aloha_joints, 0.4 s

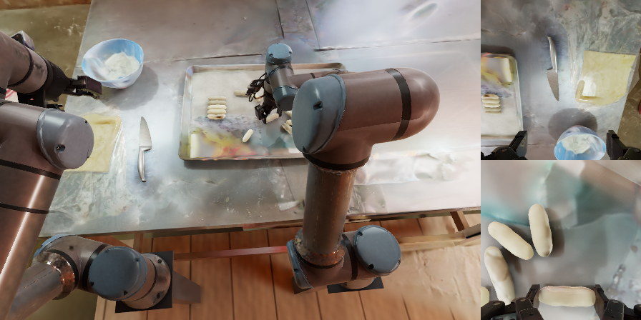R joints 94 -66 109 -132 -90 -20, 547 -142 20, 0 0 -100, -41 91 0, 63. L joints 72 -126 113 -102 -81 -14, 373 371 405, 46 2 -89, 1 100 3, 87. Camera -108 19 927, 47 -3 -88, -8 -100 -1
[1.252, -2.196, 1.967, -1.777, -1.408, -0.252, 1.00, 1.632, -1.154, 1.907, -2.310, -1.570, -0.350, 0.72]

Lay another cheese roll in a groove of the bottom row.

[1.252, -2.196, 1.967, -1.777, -1.408, -0.252, 1.00, 1.723, -1.175, 1.752, -2.135, -1.568, -0.157, 0.27]
